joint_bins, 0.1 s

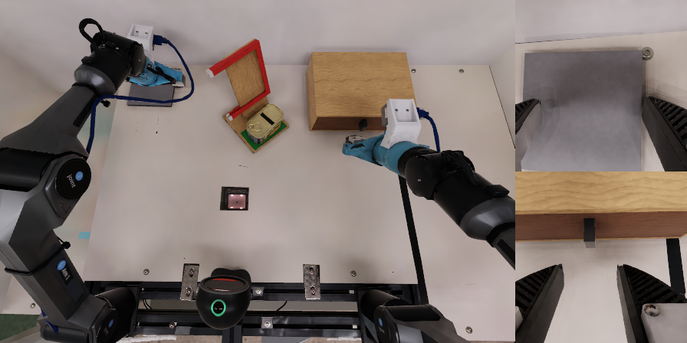R joints 1 87 -43 -6 16 8, 370 -284 63, 57 -1 -82, -1 -100 1, 48. L joints -9 134 -111 17 48 -13, 567 264 25, 44 16 -88, 1 -98 -18, 93. Camera 142 -26 585, 28 1 -96, 0 -100 -1

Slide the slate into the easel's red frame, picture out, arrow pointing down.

128 128 128 128 128 128 131 132 127 129 126 127 132 253
